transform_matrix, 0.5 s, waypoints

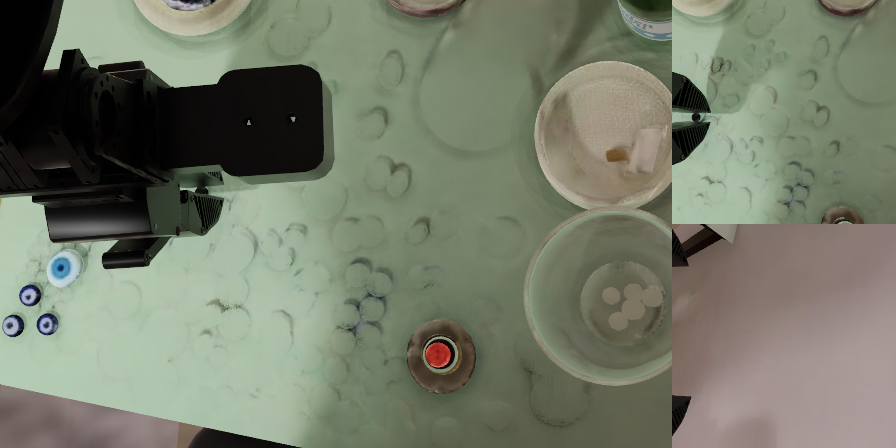R 471 -348 167, 79 19 -59, 24 -97 2, 94. L 235 142 37, 0 0 -100, -97 -25 0, 7. Camera 183 -173 859, 6 27 -96, 21 -94 -25
right matrix: 0.568 0.242 0.787 0.471 0.154 -0.970 0.187 -0.348 0.809 0.015 -0.588 0.167; gripper: 0.094
left matrix: 0.252 -0.968 0.005 0.235 -0.968 -0.252 0.001 0.142 0.000 -0.005 -1.000 0.037; gripper: 0.007

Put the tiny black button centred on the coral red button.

left matrix: 0.252 -0.968 0.004 0.189 -0.968 -0.252 -0.002 0.032 0.002 -0.003 -1.000 0.052; gripper: 0.002
